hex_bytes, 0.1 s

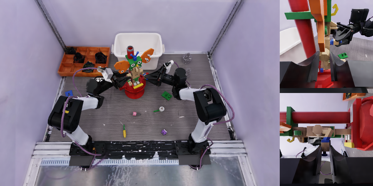R 45 755 538, -91 -1 41, -1 100 1, 18. L -69 727 527, 85 -25 46, 48 2 -88, 24. Camera 968, 0 87 49, 100 0 0

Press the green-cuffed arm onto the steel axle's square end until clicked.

800800800800800800FFF7FB802819800800800E83
